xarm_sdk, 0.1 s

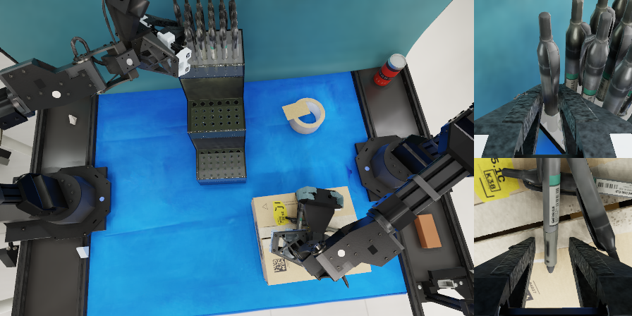R -175 -125 139, 12 -2 -99, -25 -97 -2, 26. L 256 84 364, 69 -64 -34, -69 -73 -2, 10. Camera -146 18 779, 29 -3 -96, -11 -99 0
right.set_servo_cartesian([-175.0, -124.7, 139.2, -179.1, -7.2, -14.8])
right.set_gripper_position(400)
left.set_servo_cartesian([255.6, 83.7, 363.9, -176.1, -70.1, -47.1])
left.set_gripper_position(145)

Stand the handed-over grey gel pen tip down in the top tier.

right.set_servo_cartesian([-172.7, -123.8, 138.0, -179.2, -6.7, -15.3])
right.set_gripper_position(423)
left.set_servo_cartesian([255.6, 83.9, 363.6, -176.2, -70.1, -47.0])
left.set_gripper_position(346)
